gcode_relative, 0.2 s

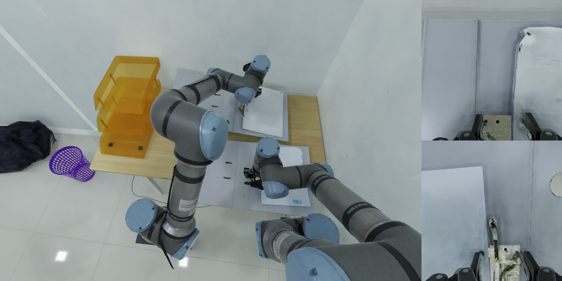R 231 -125 47, 0 0 -100, 4 100 0, 51. L 663 -45 120, 28 17 -94, -1 -98 -18, 51. Camera -136 -15 1004, 50 12 -86, 10 -99 -7

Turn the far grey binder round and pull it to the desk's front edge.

T1 G91 G1 X0.0 Y0.0 Z-0.8 A0.0 B0.0 C0.0 S9.8
T2 G91 G1 X1.8 Y0.3 Z-11.6 A-1.7 B0.3 C0.1 S10.6
